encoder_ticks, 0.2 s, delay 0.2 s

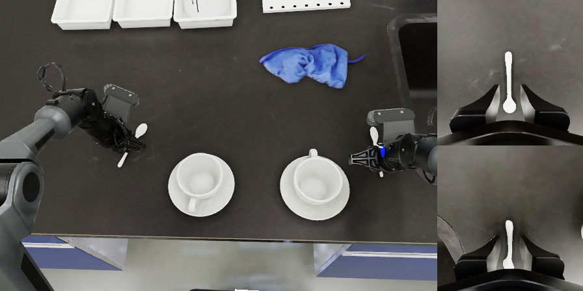R joints 4 114 -53 6 14 -7, 384 -285 15, 33 2 -94, -7 100 0, 29. L joints 2 115 -72 -3 43 28, 395 300 46, 14 -6 -99, 40 91 0, 28. Camera 13 -7 853, 43 9 -90, 6 -100 -7
2089,3343,1440,2111,2212,1974,29,2068,3356,1233,2010,2539,2363,28

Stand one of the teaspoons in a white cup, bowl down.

2089,3346,1437,2109,2218,1976,26,2068,3356,1233,2010,2539,2363,28
